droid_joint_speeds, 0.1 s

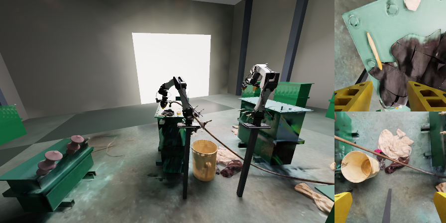R joints -13 78 97 -83 -6 -10, 278 -355 305, 46 1 -89, -1 -100 -2, 94. L joints 36 114 93 -64 -3 -36, 316 554 92, 4 10 -99, 95 -30 0, 39. Camera -1019 492 457, 96 1 -30, 2 -100 0

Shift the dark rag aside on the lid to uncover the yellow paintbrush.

[0.00, 0.00, 0.00, 0.00, 0.00, 0.00, 0.00, 0.05, 0.05, 0.03, -0.10, 0.00, -0.29, 0.52]
